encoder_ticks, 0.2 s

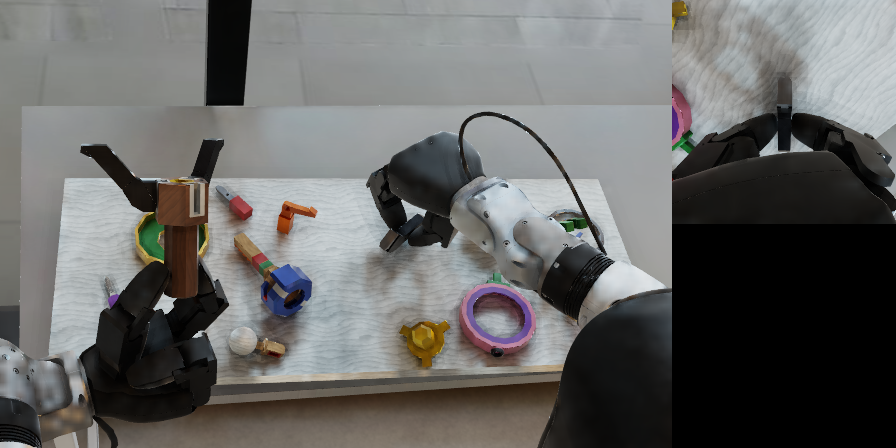R joints -64 -18 68 44 -26 12 6, 409 -21 75, -4 1 -100, 75 66 -3, 10, tips -18 91 121, -16 109 113, -53 60 56. L joints -11 63 -16 25 -101 79 -57, 242 211 234, 23 -32 92, 47 -79 -39, 23, tips 2 67 127, 2 97 130, 42 40 58. Camera -135 202 780, 61 -16 -78, -8 -99 14
1318,1848,2817,2552,1750,2188,2117,10,-18,91,121,-16,109,113,-53,60,56,1918,2761,1866,2329,898,2949,1401,23,2,67,127,2,97,130,42,40,58

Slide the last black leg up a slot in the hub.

1296,1815,2806,2477,1755,2223,2163,0,-18,91,121,-16,109,113,-53,60,56,1918,2761,1866,2329,898,2949,1401,0,2,68,127,2,98,131,42,40,58
